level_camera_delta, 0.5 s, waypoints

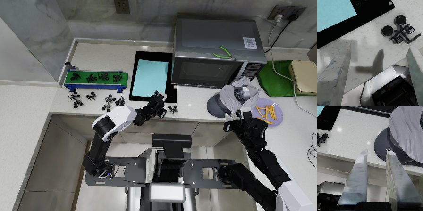R 340 713 324, -12 45 88, 99 0 13, 24. L 35 874 446, 44 68 59, 81 -1 -59, 65. Camera 970, 2 89 46, 100 -2 0

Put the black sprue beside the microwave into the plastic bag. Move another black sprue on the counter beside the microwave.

R384557579469465490499 L386498521507464497501
